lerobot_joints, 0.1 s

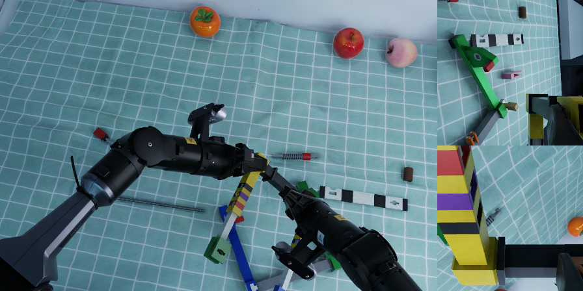R joints 39 70 -53 -5 34 -113, 270 -88 227, 59 40 -71, 25 74 62, 16. L joints -26 90 -74 -56 48 -1, 310 -13 265, 23 -79 -56, -11 -59 80, 26. Camera -5 3 1022, 41 6 -91, 15 -99 0
{"right_j1.pos": 38.7, "right_j2.pos": 69.6, "right_j3.pos": -53.0, "right_j4.pos": -4.6, "right_j5.pos": 34.1, "right_j6.pos": -112.7, "right_grip.pos": 16, "left_j1.pos": -26.0, "left_j2.pos": 89.6, "left_j3.pos": -73.7, "left_j4.pos": -56.5, "left_j5.pos": 47.9, "left_j6.pos": -1.2, "left_grip.pos": 26}

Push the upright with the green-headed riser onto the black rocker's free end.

{"right_j1.pos": 38.7, "right_j2.pos": 69.6, "right_j3.pos": -53.2, "right_j4.pos": -4.7, "right_j5.pos": 34.1, "right_j6.pos": -112.3, "right_grip.pos": 0, "left_j1.pos": -27.0, "left_j2.pos": 90.3, "left_j3.pos": -72.9, "left_j4.pos": -56.9, "left_j5.pos": 46.9, "left_j6.pos": -0.5, "left_grip.pos": 0}
